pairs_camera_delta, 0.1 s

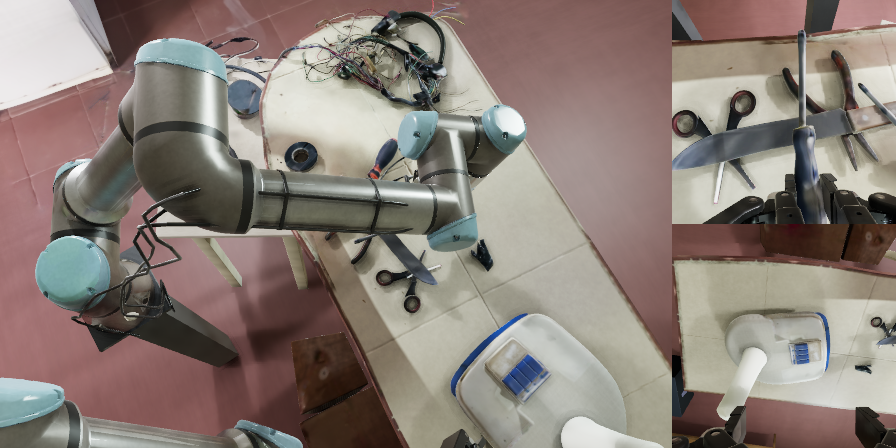R 195 298 654, 42 4 91, -55 -78 29, 87. L 168 -16 1138, -32 45 84, -43 -85 29, 24. Camera 1149, 0 -32 -95

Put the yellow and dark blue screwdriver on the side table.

L: position x=-1 y=-2 z=+0 rotation rx=+0.0 ry=+0.0 rz=-0.3 grip=-24
